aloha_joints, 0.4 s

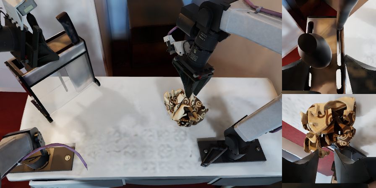R joints 31 83 72 -81 -16 2, 143 -169 157, -17 22 -96, 46 -85 -28, 30. L joints 13 52 61 -56 49 37, 229 246 261, 62 -63 -47, -71 -71 2, 72. Camera -200 18 653, 56 -5 -82, -5 -100 3
[0.234, 0.903, 1.070, -0.970, 0.857, 0.645, 0.83, 0.537, 1.442, 1.251, -1.414, -0.282, 0.028, 0.35]

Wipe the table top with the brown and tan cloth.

[0.234, 0.903, 1.070, -0.970, 0.857, 0.645, 0.67, 0.211, 1.379, 1.218, -1.468, -0.238, -0.172, 0.00]
